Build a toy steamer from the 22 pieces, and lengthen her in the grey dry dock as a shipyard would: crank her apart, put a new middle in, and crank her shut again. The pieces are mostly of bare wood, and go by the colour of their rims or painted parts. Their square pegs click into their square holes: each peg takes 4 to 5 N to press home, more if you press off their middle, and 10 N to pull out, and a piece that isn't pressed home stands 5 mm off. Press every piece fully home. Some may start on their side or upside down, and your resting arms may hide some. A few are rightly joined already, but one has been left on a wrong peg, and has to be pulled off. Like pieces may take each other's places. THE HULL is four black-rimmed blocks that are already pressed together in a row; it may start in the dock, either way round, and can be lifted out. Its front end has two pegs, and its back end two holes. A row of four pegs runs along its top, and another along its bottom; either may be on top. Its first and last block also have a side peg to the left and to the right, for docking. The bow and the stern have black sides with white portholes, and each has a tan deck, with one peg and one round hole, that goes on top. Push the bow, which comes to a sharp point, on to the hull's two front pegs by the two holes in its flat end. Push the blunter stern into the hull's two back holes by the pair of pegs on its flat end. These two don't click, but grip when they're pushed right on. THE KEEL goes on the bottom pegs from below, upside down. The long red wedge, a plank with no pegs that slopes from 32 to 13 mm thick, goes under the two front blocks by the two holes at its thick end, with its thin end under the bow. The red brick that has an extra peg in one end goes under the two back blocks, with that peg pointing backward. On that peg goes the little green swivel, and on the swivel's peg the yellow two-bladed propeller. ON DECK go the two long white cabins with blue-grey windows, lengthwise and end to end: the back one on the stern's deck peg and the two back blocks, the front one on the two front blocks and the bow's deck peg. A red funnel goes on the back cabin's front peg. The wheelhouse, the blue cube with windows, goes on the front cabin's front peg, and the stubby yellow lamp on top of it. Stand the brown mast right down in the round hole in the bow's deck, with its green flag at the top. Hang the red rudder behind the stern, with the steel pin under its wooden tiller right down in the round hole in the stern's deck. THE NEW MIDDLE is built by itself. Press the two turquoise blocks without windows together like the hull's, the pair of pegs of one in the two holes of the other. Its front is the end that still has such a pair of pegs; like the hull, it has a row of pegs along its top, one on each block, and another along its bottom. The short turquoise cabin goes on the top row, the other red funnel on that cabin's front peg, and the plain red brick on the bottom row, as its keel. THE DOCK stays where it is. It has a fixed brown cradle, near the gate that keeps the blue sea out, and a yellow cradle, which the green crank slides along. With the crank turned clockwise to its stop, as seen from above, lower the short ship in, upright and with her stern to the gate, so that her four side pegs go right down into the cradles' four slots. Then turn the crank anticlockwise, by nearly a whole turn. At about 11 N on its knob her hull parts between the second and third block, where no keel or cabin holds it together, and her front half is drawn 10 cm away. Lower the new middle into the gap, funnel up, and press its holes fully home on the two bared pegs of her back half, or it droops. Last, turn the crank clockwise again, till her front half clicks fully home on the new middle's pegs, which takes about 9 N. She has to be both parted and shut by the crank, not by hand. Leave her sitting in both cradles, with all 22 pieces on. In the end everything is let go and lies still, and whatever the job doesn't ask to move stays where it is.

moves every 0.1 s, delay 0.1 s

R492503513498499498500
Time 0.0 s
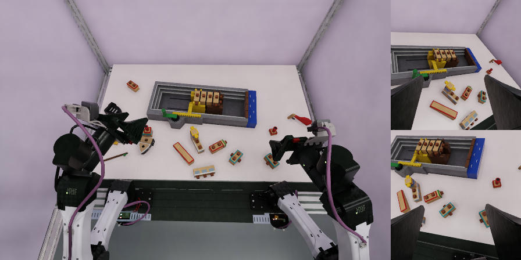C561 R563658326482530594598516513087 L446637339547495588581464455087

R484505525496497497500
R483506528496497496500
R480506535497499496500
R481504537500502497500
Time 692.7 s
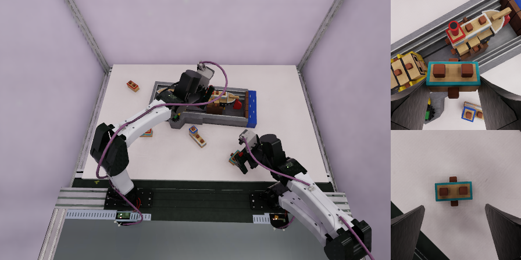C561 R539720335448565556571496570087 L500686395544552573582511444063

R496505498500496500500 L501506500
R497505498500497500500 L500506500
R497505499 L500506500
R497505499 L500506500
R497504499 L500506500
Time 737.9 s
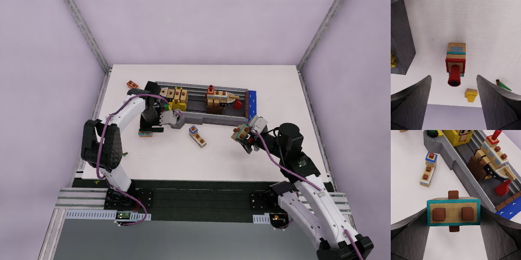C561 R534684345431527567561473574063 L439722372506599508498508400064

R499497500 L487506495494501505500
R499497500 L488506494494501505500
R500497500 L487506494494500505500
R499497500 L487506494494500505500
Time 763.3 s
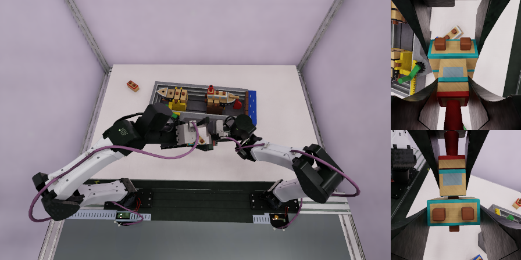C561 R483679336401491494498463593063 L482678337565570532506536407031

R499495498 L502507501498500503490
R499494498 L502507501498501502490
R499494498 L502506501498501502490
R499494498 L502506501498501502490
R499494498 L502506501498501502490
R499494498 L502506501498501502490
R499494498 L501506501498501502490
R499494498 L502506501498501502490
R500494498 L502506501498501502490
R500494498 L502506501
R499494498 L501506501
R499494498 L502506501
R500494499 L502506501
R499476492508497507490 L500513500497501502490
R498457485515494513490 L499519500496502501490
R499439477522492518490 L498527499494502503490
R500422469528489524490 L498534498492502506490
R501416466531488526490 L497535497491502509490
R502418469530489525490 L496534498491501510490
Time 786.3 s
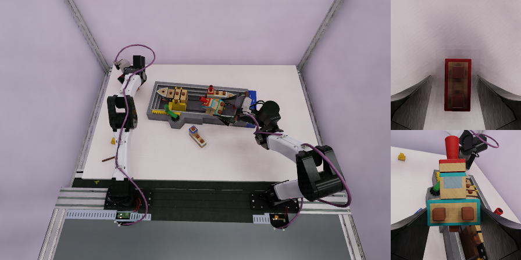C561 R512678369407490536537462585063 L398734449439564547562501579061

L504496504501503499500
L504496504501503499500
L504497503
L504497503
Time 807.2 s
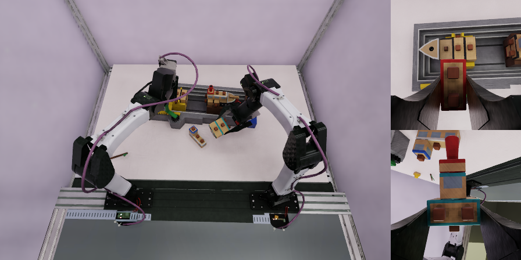C561 R520698359449585489551520416063 L466680398511549587598507483031

L524500476499513503490
L525500476499514503490
L524501475499514503490
L530501470499516504490
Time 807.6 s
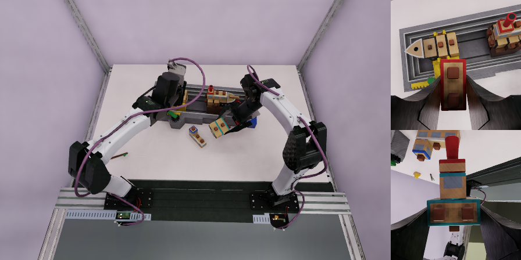C561 R520698359449585489551520416063 L475678391523547585595509470031

L536500466499519504490
L536499466500519504490
L534500468500518504490
L534500468500518505490
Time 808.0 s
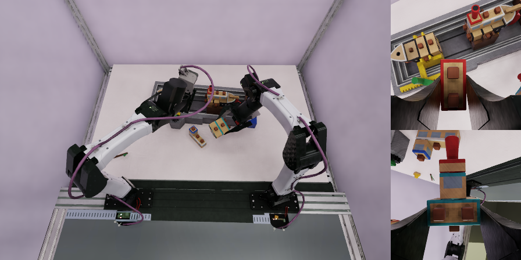C561 R520698359449585489551520416063 L488675381537547580587512453031

L534500467501519504490
L534499468501519504490
L534497468501518503490
L535496468502518503490
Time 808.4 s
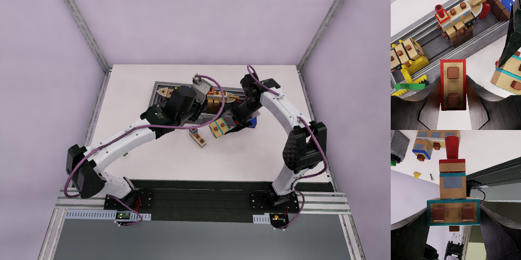C561 R520698359449585489551520416063 L499675370550547573576516437031

L536495469502518503490
L537493470502519502490
L537492473502518502490
L534494477502516502490
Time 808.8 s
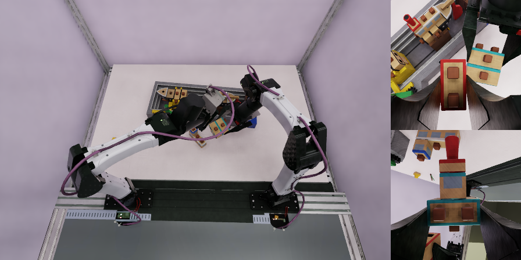C561 R520698359449585489551520416063 L510673360562546564563519425031

L532501480501514503490
L527506484500512503490
L523507488500510503490
L518509494500507502490
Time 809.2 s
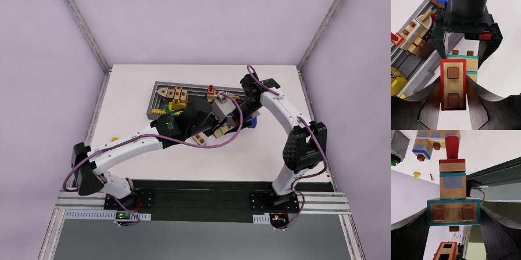C561 R520698359449585489551520416063 L517674353568547556553522418031

L515509498500505501490
L513509501500504500490
L512509502500503499490
L511512502
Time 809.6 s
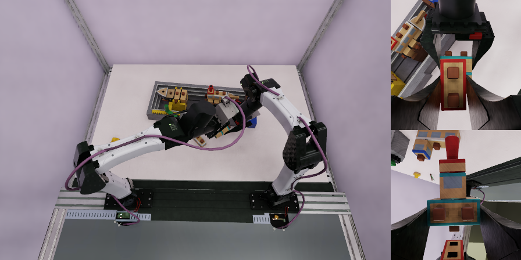C561 R520698359449585489551520416063 L519674352569547555551523417031

L510516503
L508520503
L507519503
L507516503
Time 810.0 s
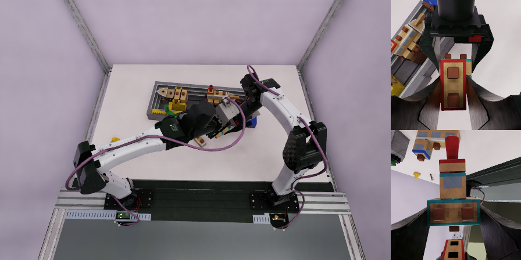C561 R520699359449585489551520416063 L519676353570546555550523417031

L507514503
L506513503
L506514503
L505514503
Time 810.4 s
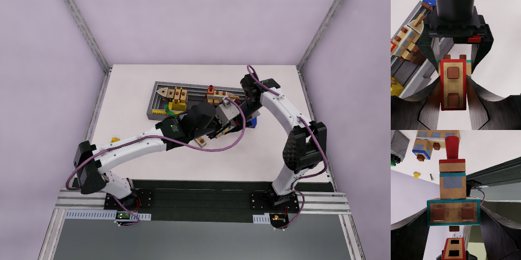C561 R520699359449585489551520416063 L520676353570546555550523417031

L505514503
L505514502
L505514502
L505514502
L505514503
L505514502
L504513502
L503509501
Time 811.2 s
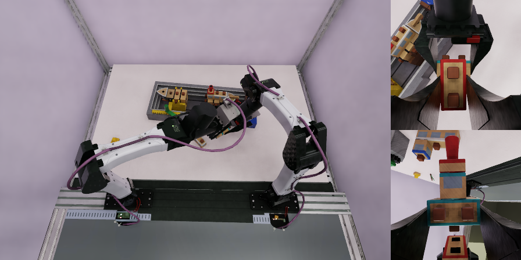C561 R520699359449585489551520416063 L521678353570547554549523416031

L503507501
L503507501
L503507501
L502507501
L503507501
L503507501
L503507501
L502507502
L502507502
L502507501
L502506501
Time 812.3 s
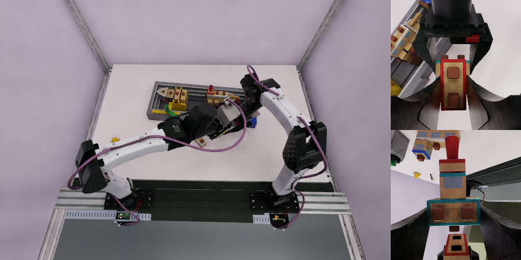C561 R520699359449585489551520416063 L521678353570547554549523416031

L502505501
L502506501
L502505501
L502506501
L502506501
L502506501
L502506501
L502505501
L501505501
L501503500
hold
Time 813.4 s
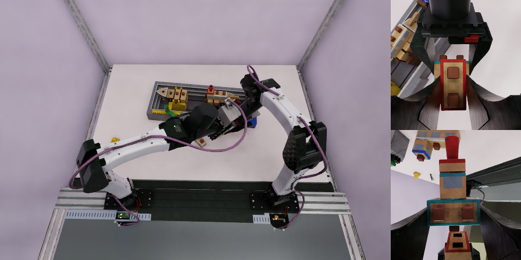C561 R520699359449585489551520416063 L521679353570547553549522416031

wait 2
R501496497498500499490
R502492494497500498490
R501492494497500498490
R501492497
R500492502
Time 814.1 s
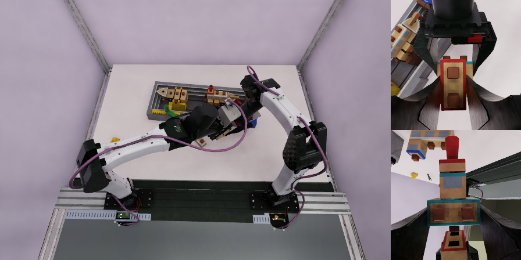C561 R521699357450585485551516416063 L521679353570547553549522416031

R499492504
R499492505
R499492505
R499492505
R499492505
R499492505
R499492505
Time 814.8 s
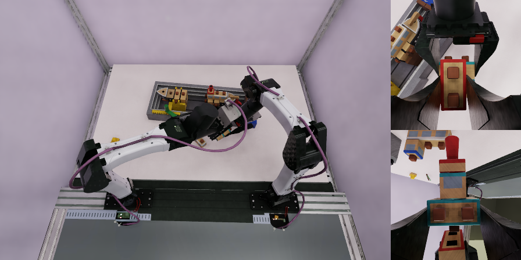C561 R521698356450585485551515416063 L522679353570547553549522416031

R499493505
R500496503
hold
hold
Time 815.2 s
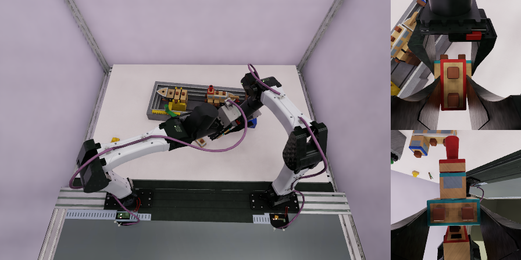C561 R521696357449585487551517416063 L522679353570547553549522416031

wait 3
R501493499504500500490
R502484497507500501490
R501483496507500501490
R501482496507500501490
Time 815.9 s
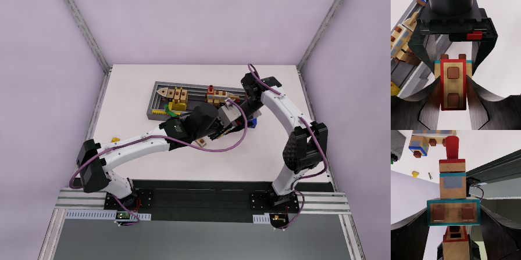C561 R521695357449585488551518416063 L522679353570547553549522416031

R501485496506500501490
R501488497505500501490
R501491498504500501490
R500492498504500501490
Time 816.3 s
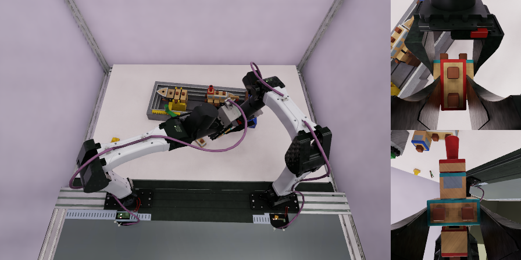C561 R521693357449586490551521416063 L522679353571547553549522415031

R500491498504500502490
R500490497504500502490 L499502500
R500490497504500502490 L499502500
R500490497504500502490 L499502500
R500490497503500502490 L498502500
R499491497503500502490 L498502500
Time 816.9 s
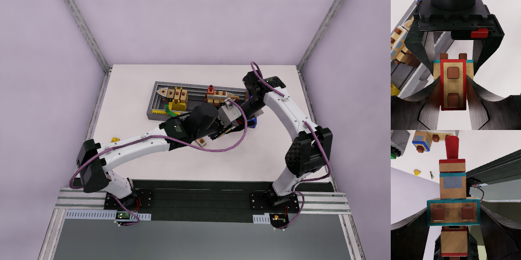C561 R522692357450586491551521417063 L522679353571547553548522415031

R499491497503500502490 L498502500
R499491497503500502490 L498502500
R499491497503500502490 L498502500
R499491497503500502490 L498502500
R499491497503500502490 L498502500
R499491497503500503490 L498502500
R499491497503500503490 L498502500
R498492497502499503490 L497503500
R497493496501499503490 L497504500
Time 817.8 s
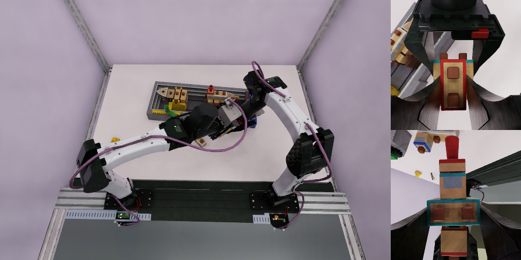C561 R523692357451587493551522417063 L523678353572546552548522415031

R497494496500499504490 L496504500
R497494496500499504490 L496504500
R497494496501499504490 L496504500
R497494496500499504490 L496504500
R497494496500499504490 L496504500
R497494496500499504490 L496504500
R497494496500499504490 L496504500
R497494496500499504490 L496504500
R489483490497497509490 L493524498496499508490
R482471483493496514490 L489544496493500514490
R475458477492494520490 L483562494489499520490
R475459478493495520490 L483561494490499519490
R476461480493495520490 L484559495490499519490
R477463481494495519490 L484558495490499518490
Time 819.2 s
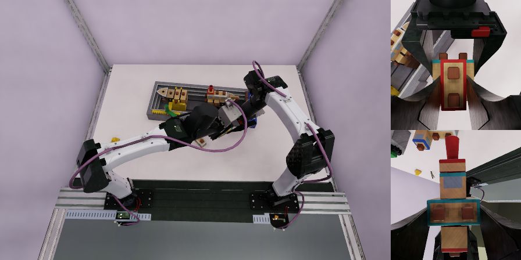C561 R522691356450587492550521416063 L523679352572546552547522415031

R477463481494495519490 L484558495490499518490
R477463481494495519490 L484558495490499518490
R477463481494495519490 L484558495490499518490
R477463481494494519490 L484558495490499518490
R477464482495494519490 L484558495490499518490
R477466483495494519490 L484560495490499519490
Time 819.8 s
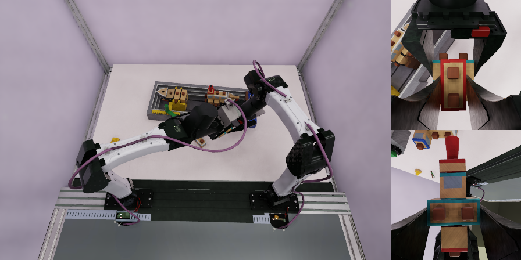C561 R522689356450587492550521416063 L522677352573545552547522415031

R477469483495494519490 L484562496489498519490
R477470483495494519490 L484562496489498519490
R478470483495494519490 L484562496489498519490
R478470483495494519490 L484562496490498519490
R477470483495494519490 L484561496490498519490
R477470483495494519490 L484562496489498519490
R478470483495494519490 L484562496489498519490
R478470483495494519490 L484562496489498519490
R477470483495494519490 L484561496490498519490
R477470483495494519490 L484561496490498519490
R500500500500500500490 L500500500500500500490
hold
L500504501
L500506500
L500506500
R500500500 L500506500
L500506500
L500506500
L500506500
L500506500
L500506500
L500506500
L500506500
L500506501
L500506500
L500506500
L500506500
L500506500
L500506500
L500506500
L500506500
L500504500
L500501500500500500490
L500500500
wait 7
L500500500500500500514
L500500500500500500508
L499498499500500500523
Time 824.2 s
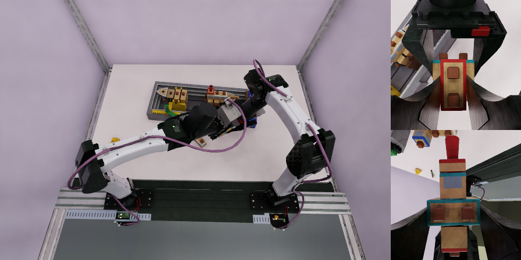C561 R522688355449586492550522416063 L523677351573545551547522414040

R501503500 L498495500500499500514
R501503500 L493488496501499500511
R502503499499501497490 L488481495
R502503500499501497490 L484473491
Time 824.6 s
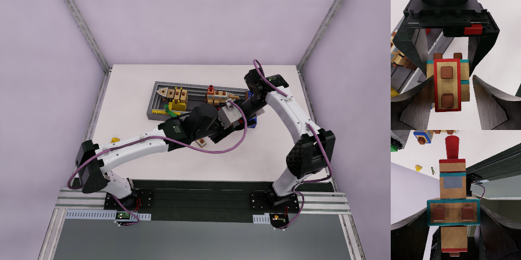C561 R521688355448585492550523416063 L523677350573546550546522414053

R503504500499502496490 L481467488
R504506503501502495490 L483466489501498498500
R508509506502503492490 L484467491502498497500
R510511509503504491490 L488470495502497495500
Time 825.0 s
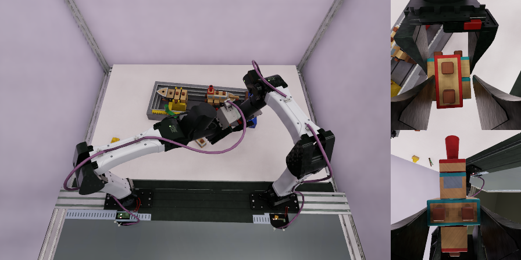C561 R519686353443582488551523417063 L518675348571551550545523413053

R511512509503504490490 L494470497503498494500
R511512510503504490490 L498470499503498492500
R511512510503504490490 L500470499503499492500
R511513510503504490490 L501470499504499491500
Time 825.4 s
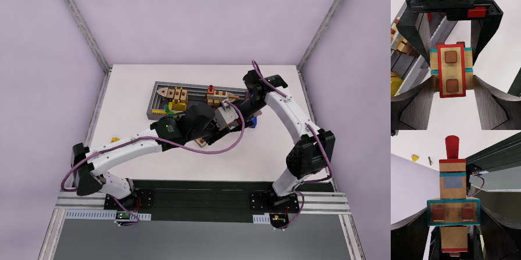C561 R519686353443581488551523417063 L516675347569552550545523414053

R511513510503504490490 L501470499504499491500
R511512510503504490490 L502470499504499491500
R511513510503504490490 L502470499504499491500
R511513510503504490490 L502469499504499491500
R511513510503504490490 L502470499504499491500
R511512510503504490490 L502470500504499491500
R511512510503504490490 L502469500504499491500
R511512510503504490490 L502470499504499491500
R511512510503504490490 L502469499504499490500
R511512510503504490490 L502469499504499490500
R511512510503504490490 L500500500500500500500
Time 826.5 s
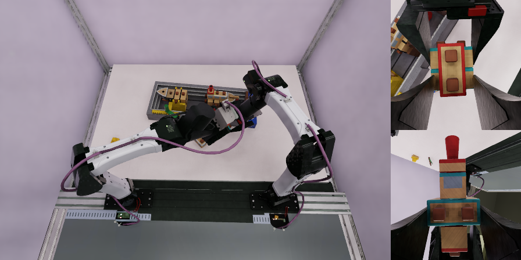C561 R519686353444582488551523417063 L516675347568553550545524414053

R510511509502504491490 L500500500
R509511507502503492490 L502497500
R507509506501503494490 L503494499
R506508505501503495490 L503492499501501497500
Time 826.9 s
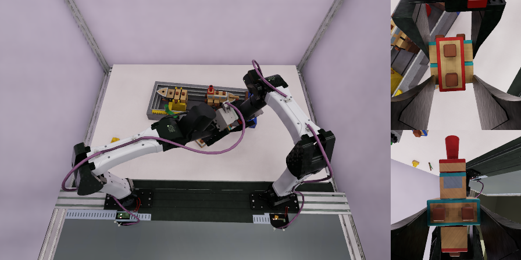C561 R520687354447584489551522417063 L515677347567556550545524414053

R506507505501503495490 L504492499501501497500
R506507505501503495490 L504491499502501496500
R506507505501502495490 L503492499501500497500
R505507504500502496490 L501496500501500498500
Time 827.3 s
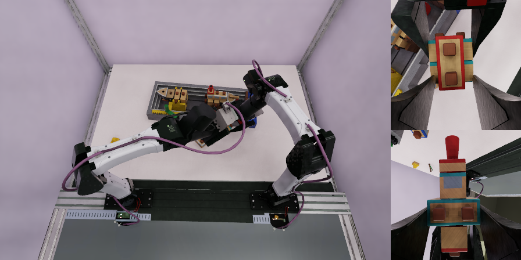C561 R520687354447584490551522417063 L515678347566556550545524414053

R505507504501502496490 L501498500500500499500
R505506504500502496490 L501497500
R505506504500502496490 L501497500
R504506504500502496490 L501496500
R504505504500502497490 L501496500
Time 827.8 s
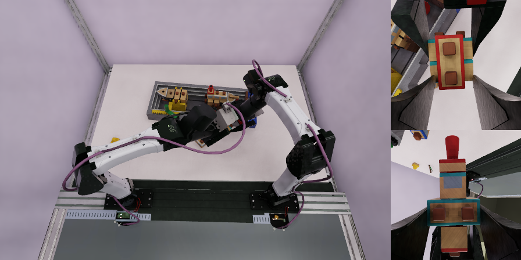C561 R521688354448585490551522417063 L515678347566557550544524414053

R504505504500502497490 L501496500
R504505504500502497490 L501496500
R504505504500502497490 L501496500
R504505504500502497490 L501496500
R504505504500502497490 L501496500
R503505503500502497490 L502495500
R502504502 L502494501501500497500
R501504502 L503492501502500496500
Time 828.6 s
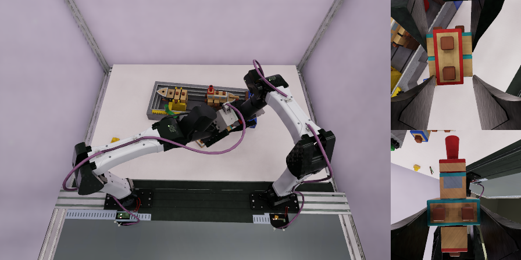C561 R521688354449585491550521416063 L514680346564559549544524413053

R501504501 L505490502502500495500
R501504501 L506488502502500495500
R501504501 L506486503503500494500
R501504501 L506486503503500494500
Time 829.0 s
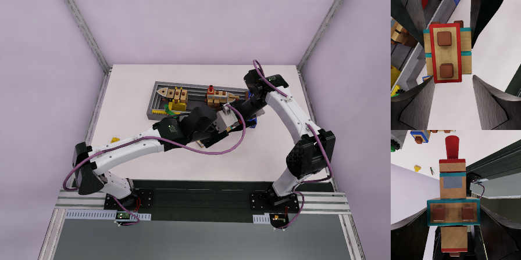C561 R521688355449586491550520416063 L514681346563560548543524413053

R501504501 L507485503503500494500
R501504501 L507485503503500494500
R501504501 L507485503503500494500
R500503501 L507485503503500493500
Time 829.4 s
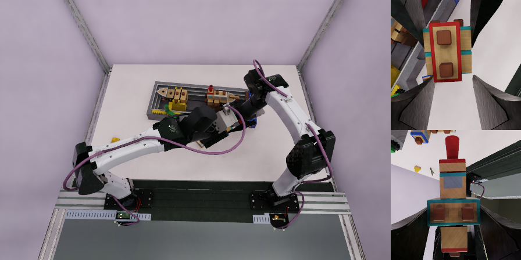C561 R522688355450586491550520416063 L514681346563561548543524413053

R500503501 L507484503503500493500
R500502500 L507484503503500493500
L507484503503500493500
L507484503503500493500
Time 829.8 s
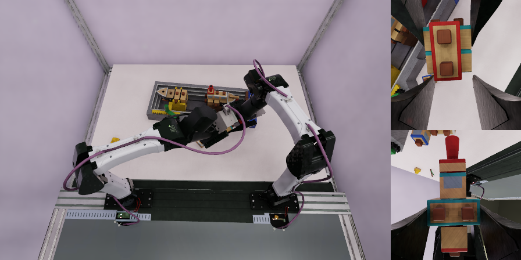C561 R522688355450586491550520416063 L514682346563561548543524413053

L507484503503500493500
L506485503503500494500
L505487502502500495500
L503489501502500496500
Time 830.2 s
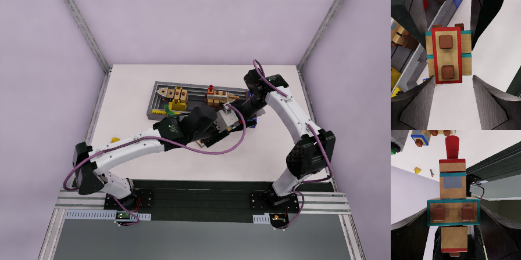C561 R522688355450586491550520416063 L515680347565558549544524413053

L502491500501500497500
L501491500501500497500
L501492500
L501492500
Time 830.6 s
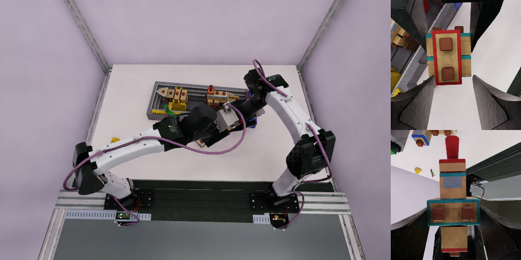C561 R522689355450586492550520416063 L515679347566557549544524414053

L501492500
L500492500
L500492500
L500493500
L500493500
L500493500
L500493500
L500493500
L500493500
L504486502502500495500
L508479504503500492500
L512473506504500489500
L514468508505500488500
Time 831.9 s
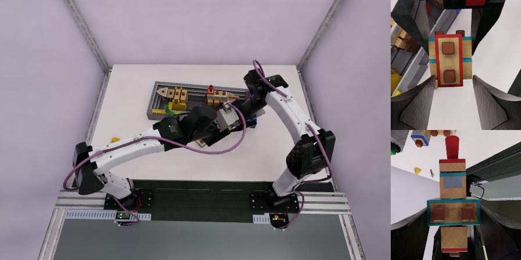C561 R522689355450586491550520416063 L517678348567554550545524414053

L513470506504501489500
L511473505504501491500
L508479502502501493500
L506485501501501495500
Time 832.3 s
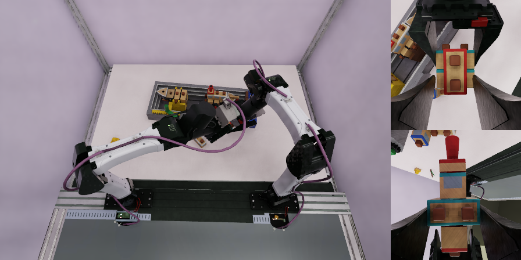C561 R522689355450586491550520416063 L519673349570548552547523415053

L503486499501501496500
L502485497501501496500
L500484495501501496500
L498483494501501496500
L497481492501501496500
L496482492501501497500
